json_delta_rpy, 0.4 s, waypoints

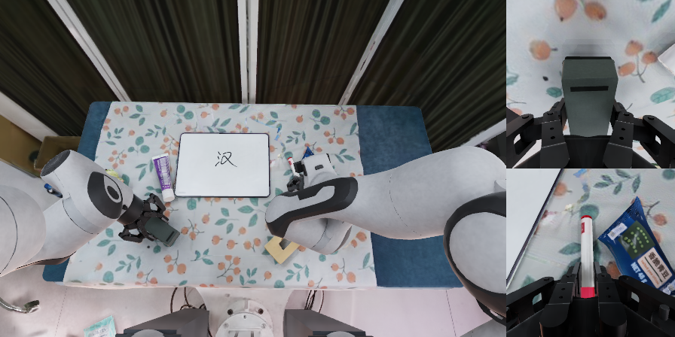R 490 -166 26, 47 16 -87, 33 -94 0, 14. L 329 249 50, -22 -36 -91, 85 -52 0, 45. Camera 181 -16 858, 38 0 -92, 1 -100 1

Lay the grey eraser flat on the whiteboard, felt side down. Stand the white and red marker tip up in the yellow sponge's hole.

{"right": {"position": {"x": -0.1, "y": 0.3, "z": 25.5}, "rotation": {"roll": 0.0, "pitch": 0.1, "yaw": 0.1}, "grip": 0.00}, "left": {"position": {"x": -1.1, "y": 1.2, "z": 45.4}, "rotation": {"roll": 0.0, "pitch": 0.1, "yaw": 0.0}, "grip": 0.06}}
